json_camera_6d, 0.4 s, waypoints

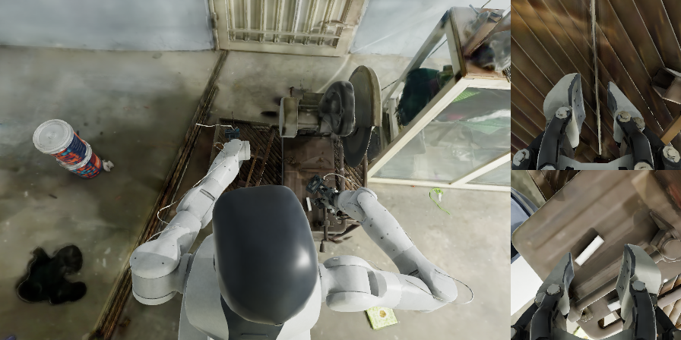R 249 108 1245, -47 -4 88, 62 -73 30, 46. L -87 -67 1446, -6 3 100, 99 -10 6, 23. Camera 1343, 2 -37 -93
{"right": {"position": [0.249, 0.108, 1.245], "rotation": [-0.629, -0.683, -0.372, 0.617, -0.729, 0.295], "gripper": 0.046}, "left": {"position": [-0.087, -0.067, 1.446], "rotation": [-0.105, -0.994, 0.027, 0.993, -0.104, 0.060], "gripper": 0.023}}

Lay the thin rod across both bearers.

{"right": {"position": [0.249, 0.108, 1.245], "rotation": [-0.629, -0.683, -0.372, 0.617, -0.729, 0.295], "gripper": 0.047}, "left": {"position": [-0.086, -0.064, 1.457], "rotation": [-0.105, -0.994, 0.025, 0.993, -0.103, 0.059], "gripper": 0.024}}
